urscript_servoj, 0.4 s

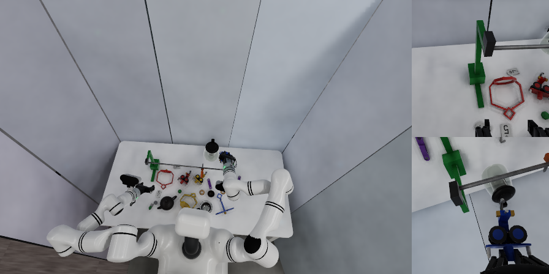R joints 75 70 -161 -116 20 77 -49, 497 -145 319, 85 2 -53, 14 96 25, 15. L joints 4 -64 118 120 -37 -40 -37, 338 296 166, 59 -17 -79, -20 -98 7, 58. Camera -103 -35 1409, 54 1 -84, 6 -100 3
servoj([1.3059, 1.2166, -2.8050, -2.0274, 0.3567, 1.3390, -0.8480]) # right
rq_move(190) # right
servoj([0.0740, -1.1171, 2.0631, 2.0946, -0.6519, -0.7062, -0.6415]) # left
rq_move(0) # left

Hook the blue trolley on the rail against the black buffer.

servoj([1.2020, 1.3540, -2.8668, -1.9560, 0.1569, 1.3835, -0.9843]) # right
rq_move(255) # right
